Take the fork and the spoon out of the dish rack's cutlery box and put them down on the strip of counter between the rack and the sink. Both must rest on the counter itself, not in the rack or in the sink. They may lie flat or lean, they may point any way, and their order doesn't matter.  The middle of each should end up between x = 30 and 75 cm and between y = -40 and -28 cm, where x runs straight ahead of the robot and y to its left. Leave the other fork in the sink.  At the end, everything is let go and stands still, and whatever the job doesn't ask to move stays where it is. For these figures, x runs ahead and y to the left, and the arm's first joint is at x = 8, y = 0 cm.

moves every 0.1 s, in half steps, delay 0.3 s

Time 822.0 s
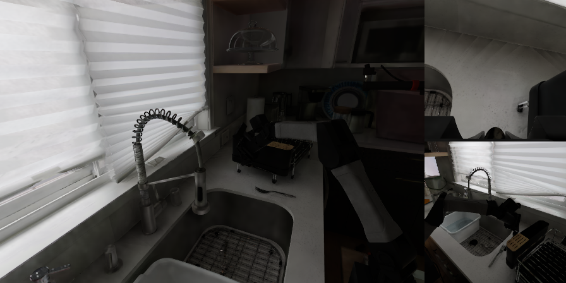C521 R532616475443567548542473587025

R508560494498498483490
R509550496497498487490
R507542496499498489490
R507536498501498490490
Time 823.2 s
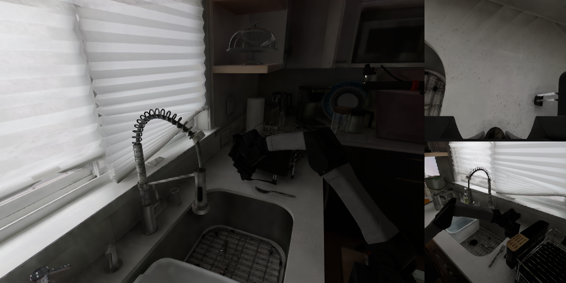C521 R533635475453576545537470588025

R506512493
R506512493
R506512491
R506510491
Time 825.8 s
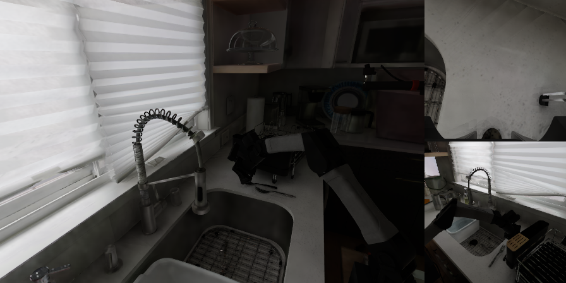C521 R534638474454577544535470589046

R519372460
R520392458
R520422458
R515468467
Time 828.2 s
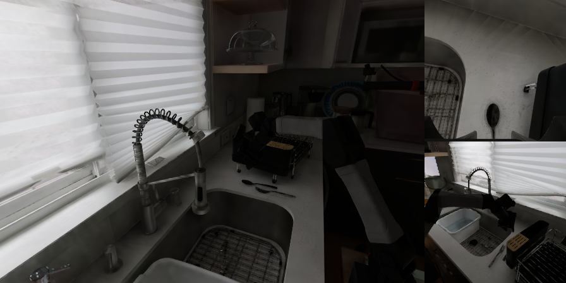C521 R538613465454577544535470589046

hold
hold
hold
hold
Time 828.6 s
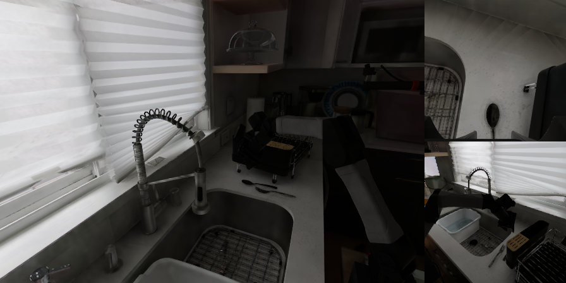C521 R538613465454577544535470589046

done
